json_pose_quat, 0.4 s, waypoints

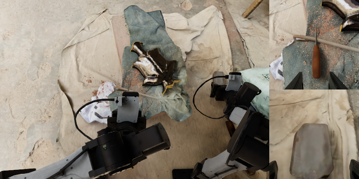R 394 -400 45, 82 -4 -58, -6 -100 -2, 86. L 203 32 318, 79 1 -61, -1 -100 -3, 32. Camera 21 8 903, 39 0 -92, -3 -100 -1
{"right": {"position": [0.394, -0.400, 0.045], "rotation": [0.006, 0.887, -0.030, 0.461], "gripper": 0.086}, "left": {"position": [0.203, 0.032, 0.318], "rotation": [0.011, -0.898, 0.013, -0.439], "gripper": 0.032}}

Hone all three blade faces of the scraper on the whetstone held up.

{"right": {"position": [0.425, -0.402, 0.014], "rotation": [0.010, 0.883, -0.028, 0.468]}, "left": {"position": [0.232, 0.029, 0.279], "rotation": [-0.002, -0.903, 0.021, -0.430]}}
